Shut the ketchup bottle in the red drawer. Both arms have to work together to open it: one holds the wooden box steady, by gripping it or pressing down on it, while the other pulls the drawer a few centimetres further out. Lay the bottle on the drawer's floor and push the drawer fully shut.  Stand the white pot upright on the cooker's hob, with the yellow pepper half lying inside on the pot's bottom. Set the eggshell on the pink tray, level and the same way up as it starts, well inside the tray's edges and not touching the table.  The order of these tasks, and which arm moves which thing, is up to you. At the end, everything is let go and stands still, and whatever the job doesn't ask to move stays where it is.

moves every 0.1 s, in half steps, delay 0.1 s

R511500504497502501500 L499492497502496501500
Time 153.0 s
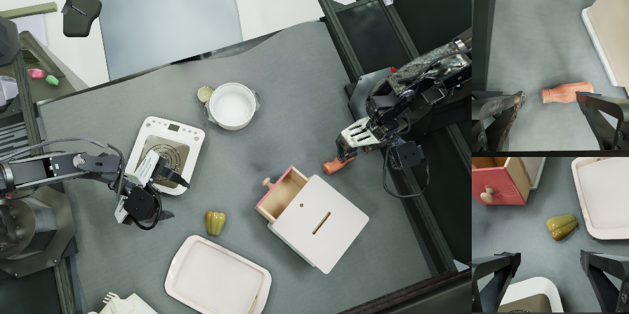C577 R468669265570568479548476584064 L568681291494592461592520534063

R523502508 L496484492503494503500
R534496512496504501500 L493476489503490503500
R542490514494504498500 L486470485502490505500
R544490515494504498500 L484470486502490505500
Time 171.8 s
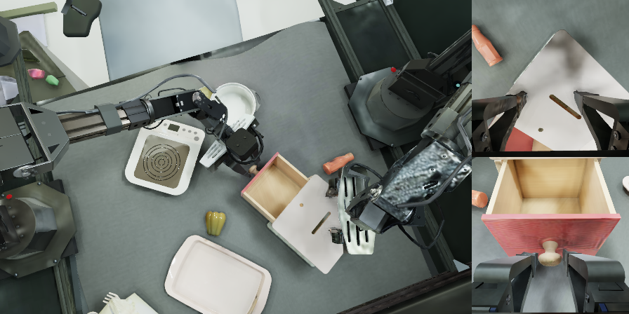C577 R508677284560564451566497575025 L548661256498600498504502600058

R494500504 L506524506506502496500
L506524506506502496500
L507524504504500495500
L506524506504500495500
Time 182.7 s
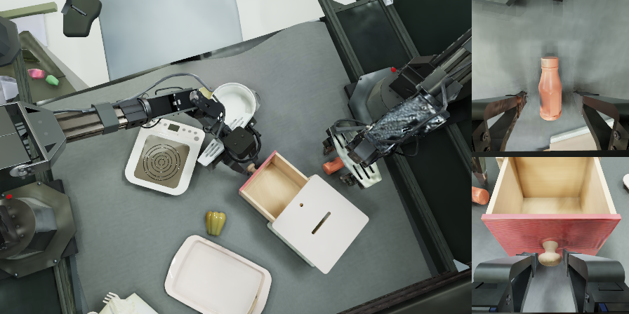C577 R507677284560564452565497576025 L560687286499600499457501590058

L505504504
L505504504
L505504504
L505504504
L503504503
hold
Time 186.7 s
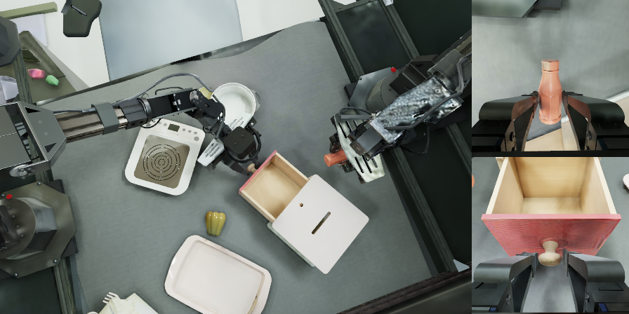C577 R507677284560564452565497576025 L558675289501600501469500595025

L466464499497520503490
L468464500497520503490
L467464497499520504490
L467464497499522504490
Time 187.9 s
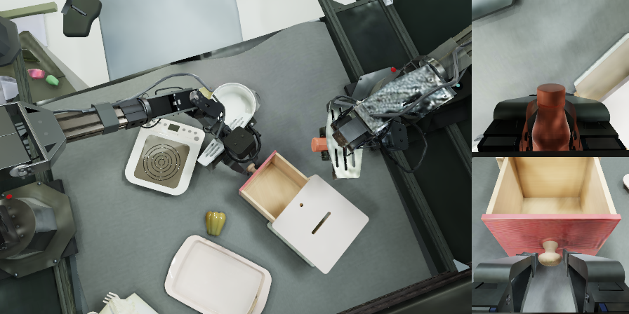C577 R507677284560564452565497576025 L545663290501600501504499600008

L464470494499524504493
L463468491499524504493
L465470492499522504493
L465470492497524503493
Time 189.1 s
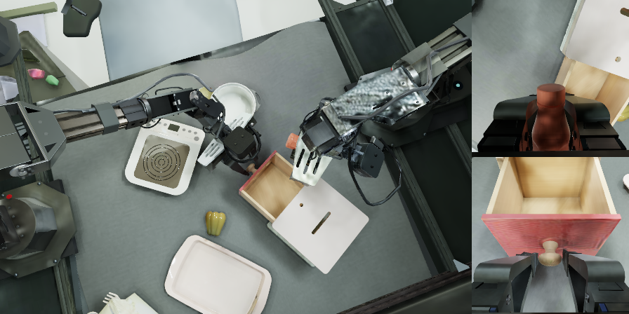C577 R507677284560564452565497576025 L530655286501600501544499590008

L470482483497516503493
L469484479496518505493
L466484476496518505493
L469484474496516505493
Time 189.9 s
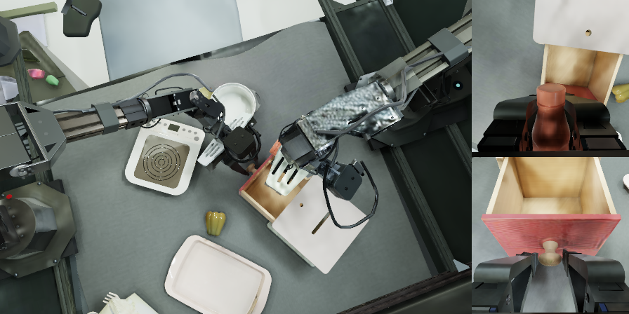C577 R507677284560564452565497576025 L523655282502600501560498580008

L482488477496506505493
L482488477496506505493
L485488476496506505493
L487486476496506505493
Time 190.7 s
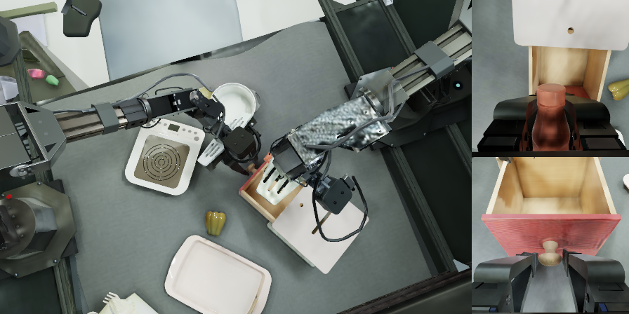C577 R507677284560564452565497576025 L520657278502600501565498576008

L488484481496504505493
L488484481496504505493
L489484482496502505493
L489484482496502505493
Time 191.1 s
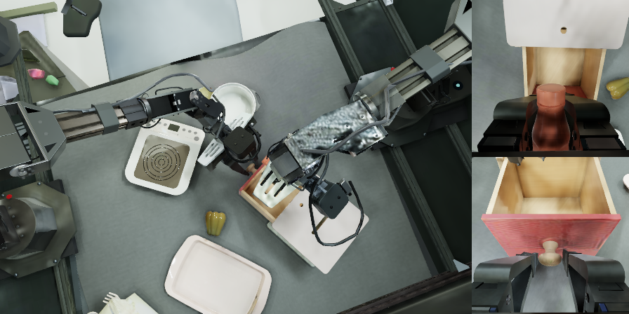C577 R507677284560564452565497576025 L519657277502600501566498575008

L489484482496504505493
L489484482496504505493
L489484482496504505493
L489484482496504507493
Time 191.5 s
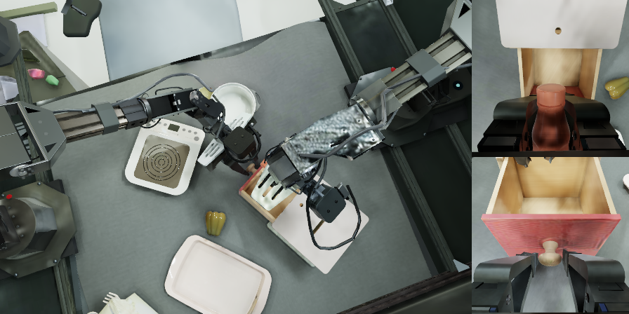C577 R507677284560564452565497576025 L518658276502600501568498573008

L491484484496502505493
L493482485496500505493
L492482487496500505493
L494480487496500507493
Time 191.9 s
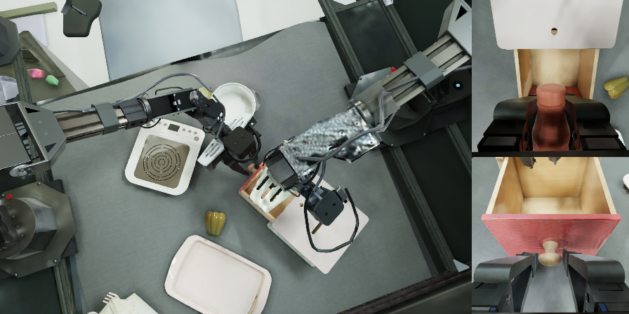C577 R507677284560564452565497576025 L518658275502600501569498573008

L494482487496500505493
L493482489496500505493
L493480489496500505493
L493480489496500507493
L493482489496500505493
L493480489496500505493
L495482490496500505493
L493482489496500505493
L493482489496500505493
L493482489496500505493
L496492488496500507493
L496504486496500507493
L499516485
L504522489
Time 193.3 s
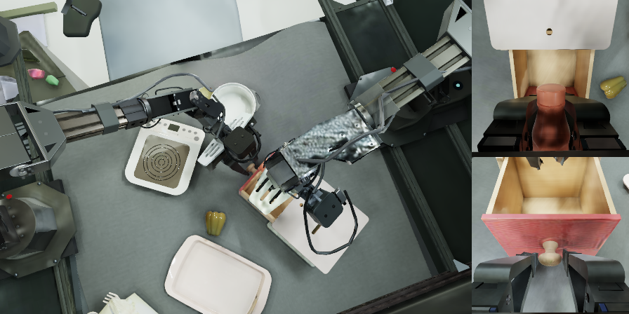C577 R507677284560564452565497576025 L517659273500600500568500573008

L505526491
L504528493
L504532493
L507532492
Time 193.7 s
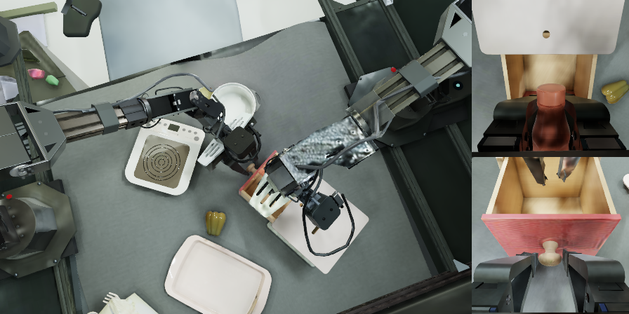C577 R507677284560564452565497576025 L517664273499600500568500573008

L505532491
L505530491
L504530493
L504528495
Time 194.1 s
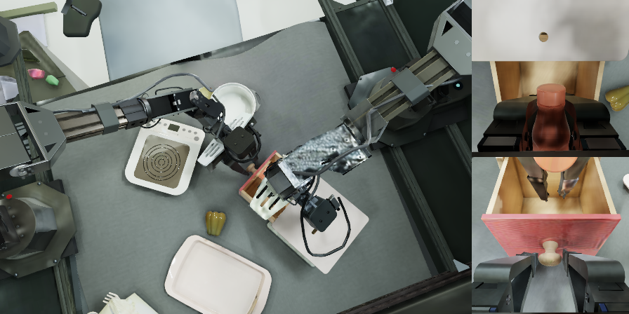C577 R507677284560564452565497576025 L518669272499600500568500573008

L503526497
L505524498
L503520497
L503518497
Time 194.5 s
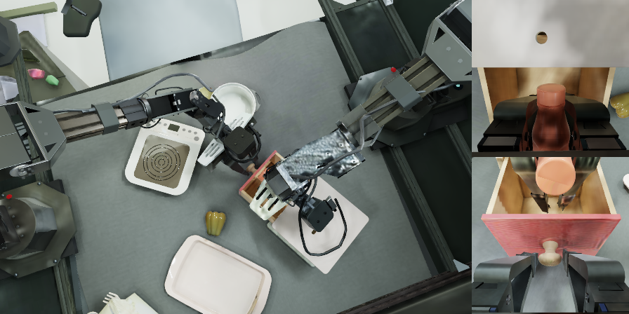C577 R507677284560564452565497576025 L518675272499600500568500573008

L503516497
L503514497
L503512497
L505512498
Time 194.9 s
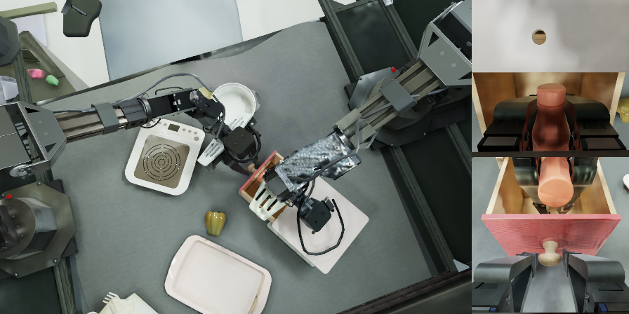C577 R507677284560564452565497576025 L518678271499600500568501573008

L505510498
L503508497
L503506497
L503506497
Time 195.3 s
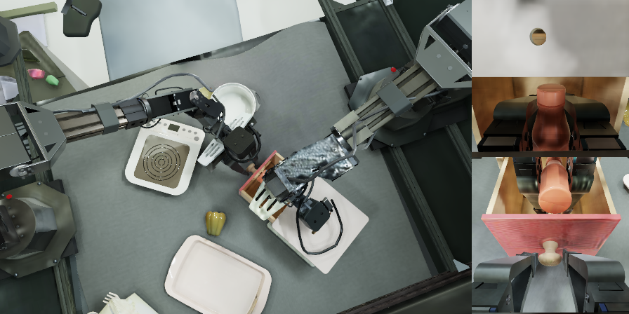C577 R507677284560564452565497576025 L518680271499600500568501573008

L505506498
L505506498
L505508498
L503506497
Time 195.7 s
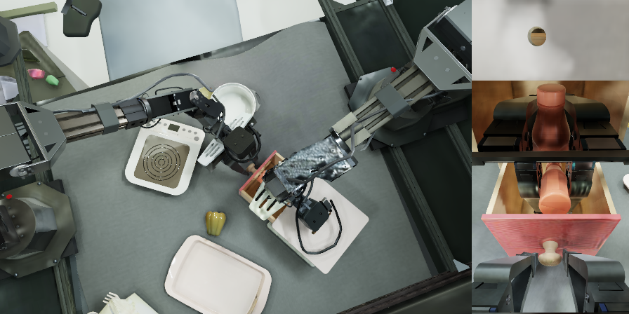C577 R507677284560564452565497576025 L518681271499600500568501573008

L503506497
L503506497
L505506498
L505506498
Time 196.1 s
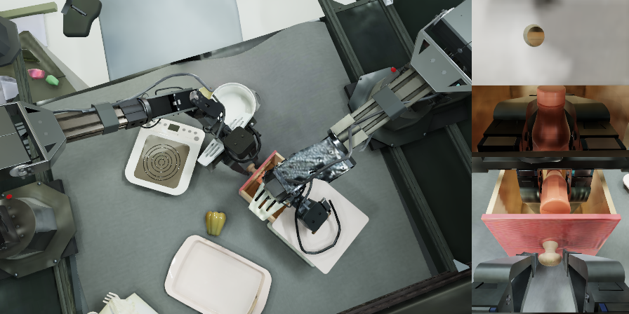C577 R507677284560564452565497576025 L518683271499600500568501573008

L505506498
L503502497
L503500497
L505498498
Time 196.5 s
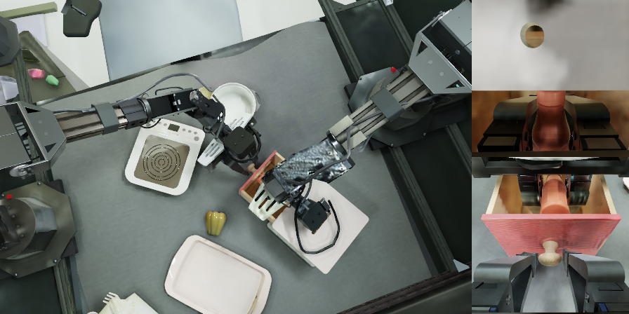C577 R507677284560564452565497576025 L518684271499600500568500573008

L503496497
L503496497
L503496497
L503496497
L503496497
L503496497
L503496499
L501496498
L500496500
L501494498
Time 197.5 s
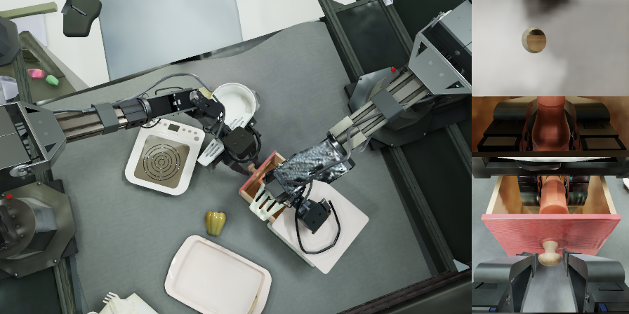C577 R507677284560564452565497576025 L518684271500600500569500573008

L501494498
L498494499
L498494499
L498494499
L498494499
L498494499
L498496499
L498496499
L498496499500500500514
L498496499
L498496499499500502496
L497496497499500502490
L498496499499500502492
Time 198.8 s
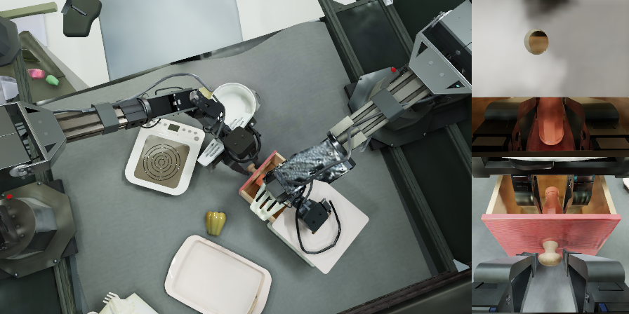C577 R507677284560564452565497576025 L518684271500600500569500573018

L498496499499500502492
L498496499500500500492
L498494499
L498496499
L495494496
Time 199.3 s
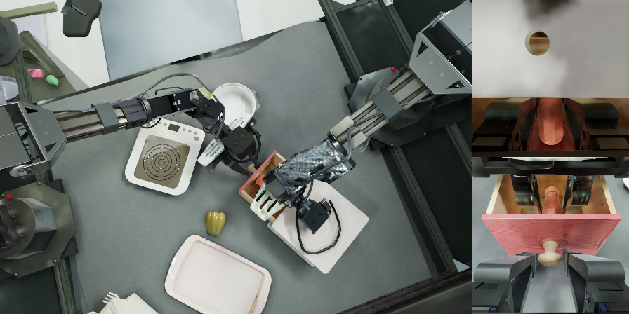C577 R507677284560564452565497576025 L519684272500600500569500573018

L495494496
L497496497
L495496496499500502506
L495494496
L495494496
L495494496
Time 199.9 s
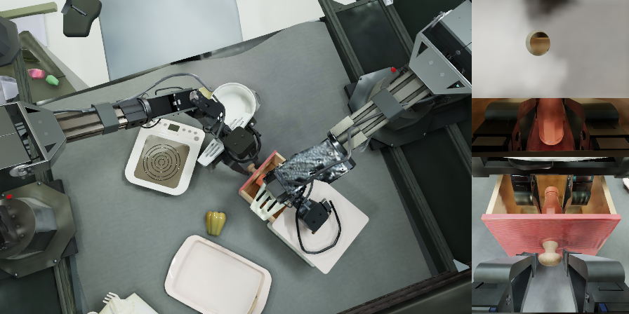C577 R507677284560564452565497576025 L519684272500600500569500573018

L495494496
L495496496499500502509
L495496496
L495496496
L494496498
L494496498
L496496499499500502514
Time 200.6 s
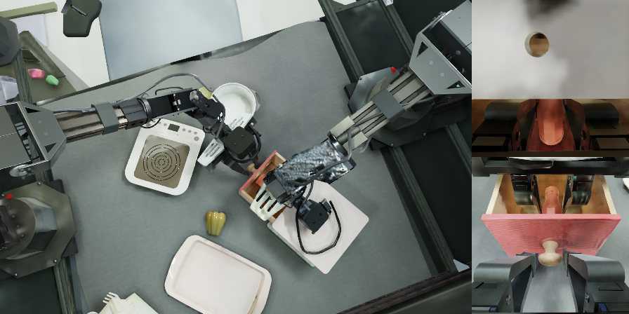C577 R507677284560564452565497576025 L519684271500600500569500572018

L494496498
L496496499499500502496
L497496497499500502489
L497496497499500502493
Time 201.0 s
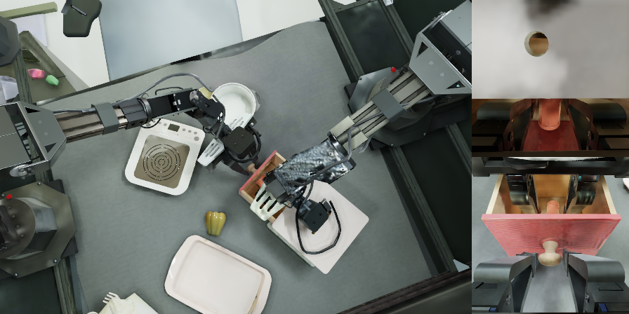C577 R507677284560564452565497576025 L519684271500600501569500572027

L496496499497500501494
L496496499497498501494
L496496501499500502494
L498496499500500500507
L498496499
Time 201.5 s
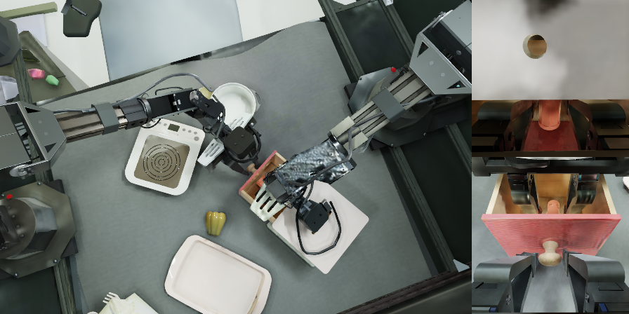C577 R507677284560564452565497576025 L519684271500600500569500573026

L496496501
L494496498
L494496498
L496498501499500502514
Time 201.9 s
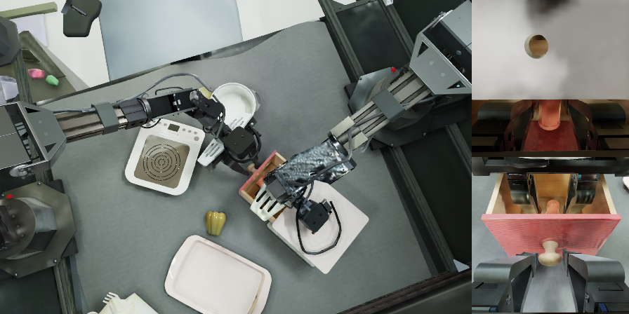C577 R507677284560564452565497576025 L519684271500600500569500573026

L496498501
L496498501499500502495
L496498499498500499487
L496498499498500499492
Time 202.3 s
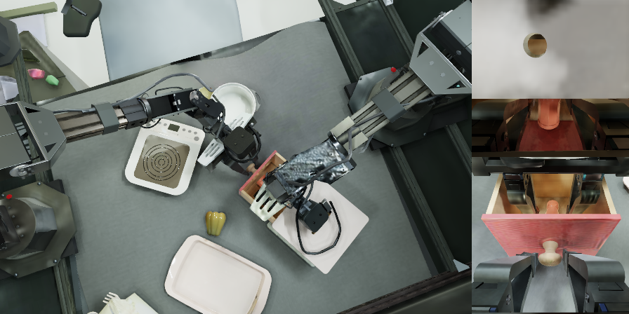C577 R507677284560564452565497576025 L518684271500600500569500573031

L497498501
L496498501
L497498501
L496498501
L496498501
L496498501
L496498501
L496498501
L496498501499500502505
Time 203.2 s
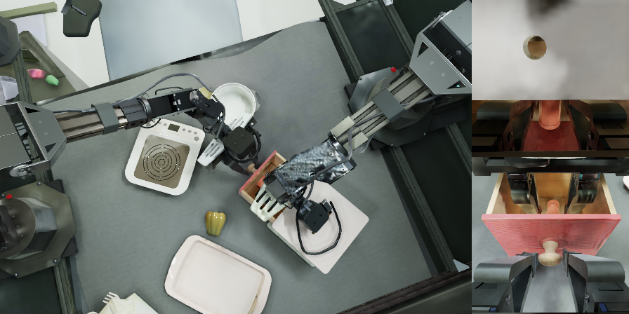C577 R507677284560564452565497576025 L519684271500600500569500573027

L497498501499500502505
hold
hold
hold
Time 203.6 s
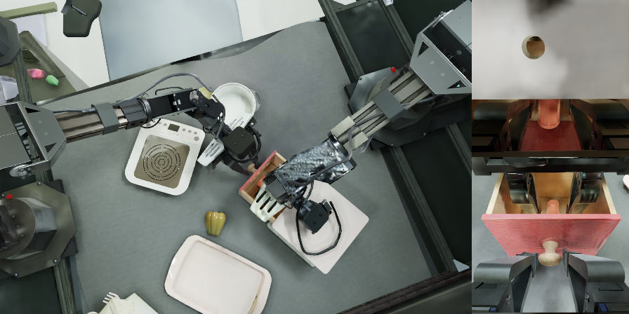C577 R507677284560564452565497576025 L518684271499600499568501573031

hold
L499500502500500500506
L499500502500500500506
hold
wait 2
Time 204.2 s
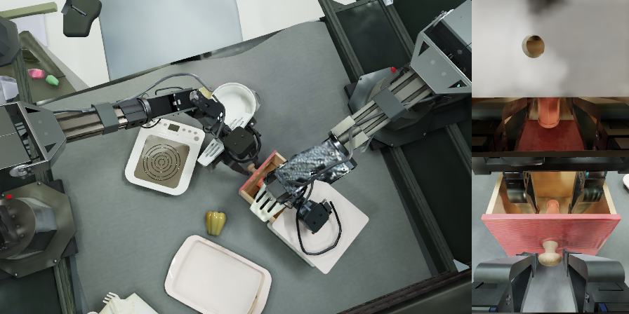C577 R507677284560564452565497576025 L518684271499600499568501573036

hold
L501490503
L501478503
L502468501
L498462499
L495460496
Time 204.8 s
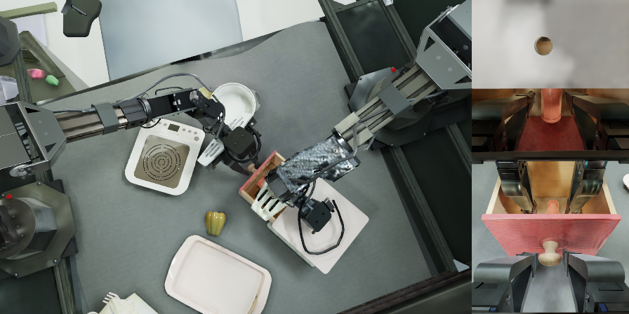C577 R507677284560564452565497576025 L519681271500600500568500573036

L495472496
L494472498
L494468498
L495460496
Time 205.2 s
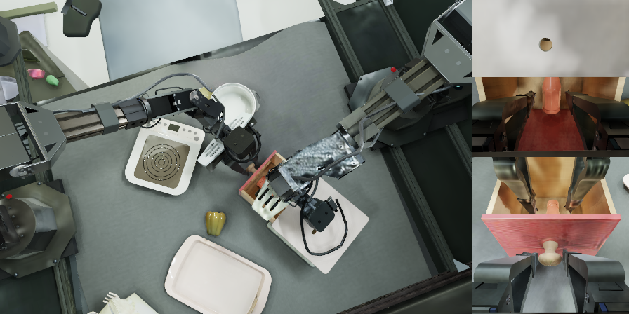C577 R507677284560564452565497576025 L519675271500600500568500573036

L495460496
L495460496
L494462498
L495460496
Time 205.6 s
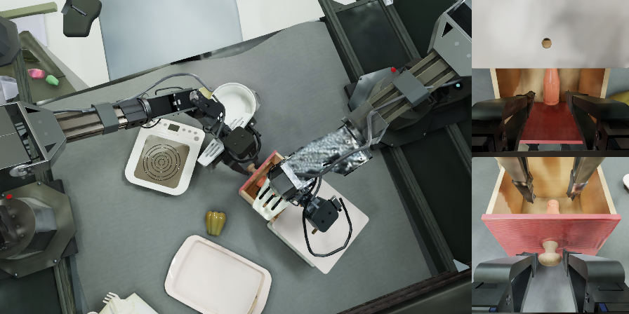C577 R507677284560564452565497576025 L519669271500600500568500573036

L494460498
L495470496
L495470496
L495468496
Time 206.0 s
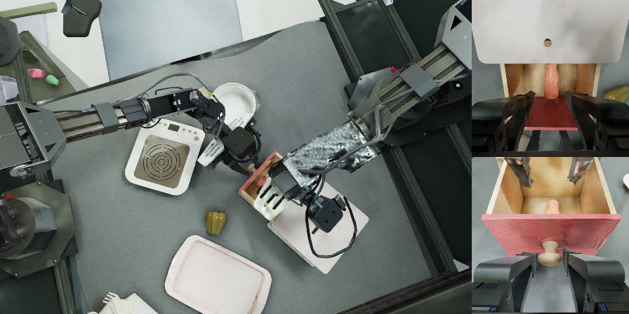C577 R507677284560564452565497576025 L519664271500600500568500573036

L496462494
L496460494
L496464494
L500468487500498500500
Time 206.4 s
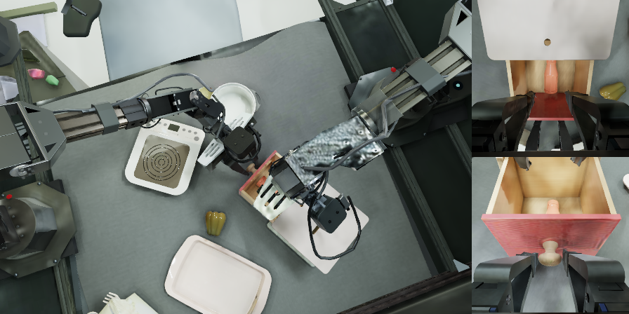C577 R507677284560564452565497576025 L519660271500600500568500573036

L503470480500496500500
L504476470499494502517
L509482463499490502517
L512488460499490502510
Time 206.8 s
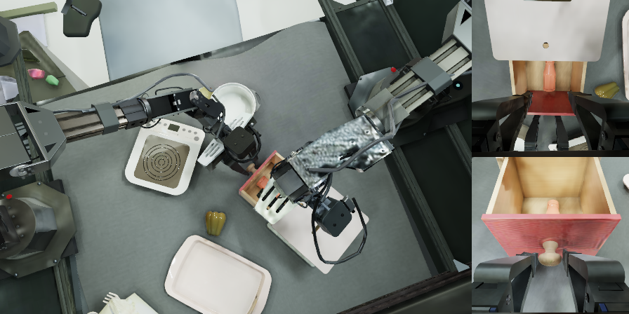C577 R507677284560564452565497576025 L519655268499600500566501575051

L512490460500490500500
L510494459500492500500
L509496461501492498500
L509494461501492498500
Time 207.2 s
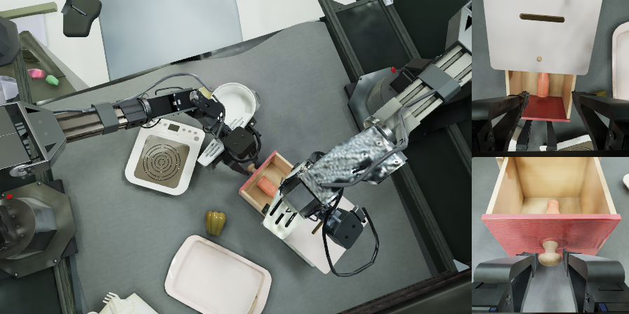C577 R507677284560564452565497576025 L521653263499600499562501578052

L509498467501494498500
L509498467500492500508
L509496463500492500508
L510494459500490500505
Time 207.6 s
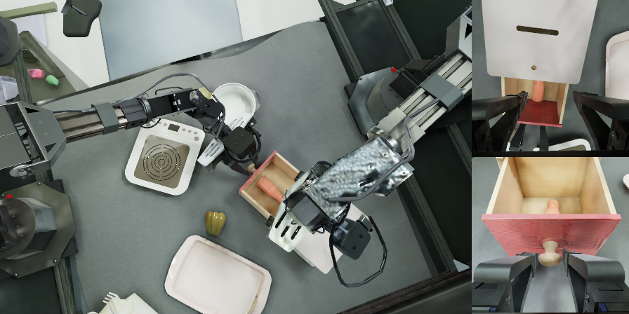C577 R507677284560564452565497576025 L523652258499600499559501581059

L512496458501490498500
L512496460501490498500
L512496460501490498500
L512496460500490500500
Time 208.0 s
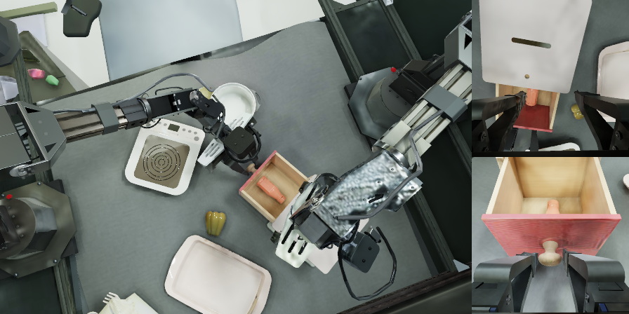C577 R507677284560564452565497576025 L525650253499600500555501584060

L511494462500490500500
L508498469500490500500
L508498471500492500500
L507498473501494498500
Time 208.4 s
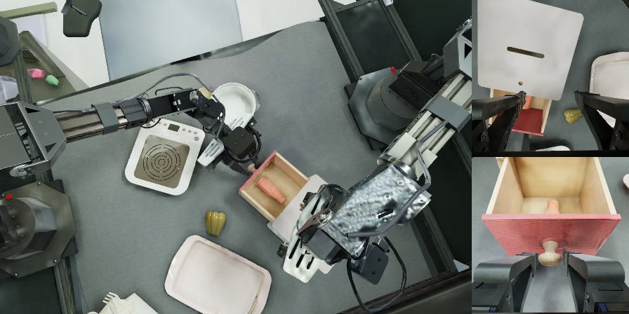C577 R507677284560564452565497576025 L526649248499600499550501586060

L507496473
L507496473500494500500
L507498473
L508498475
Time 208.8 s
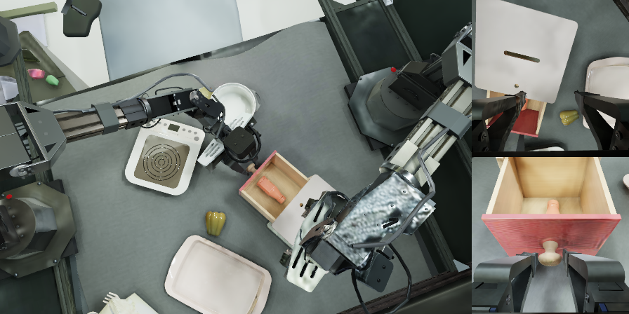C577 R507677284560564452565497576025 L527648246499600499548501587060

L506498477501496498500
L505498479
L505498480500496500500
L506498481
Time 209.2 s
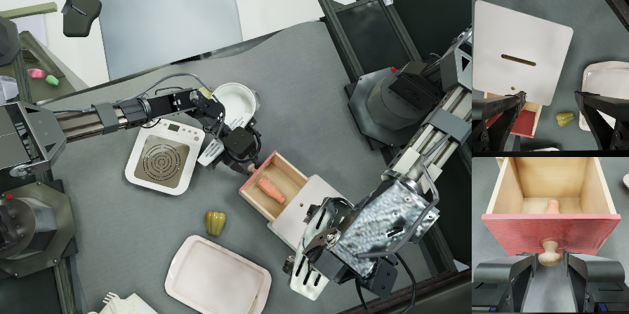C577 R507677284560564452565497576025 L528647243499600500547501588060

L506500481
L506500481
L504500482
L506498483501498498500
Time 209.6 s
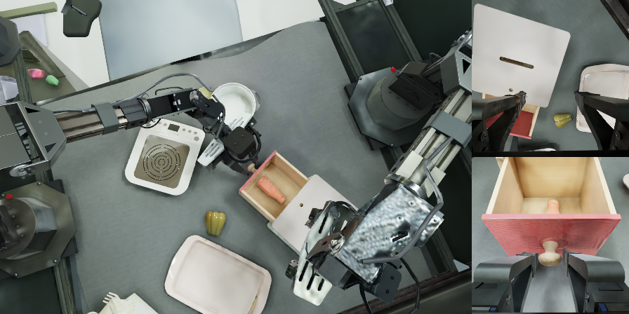C577 R507677284560564452565497576025 L529647241499600499546501589060

L504498482
L506500483500496500500
L506500481
L506500481
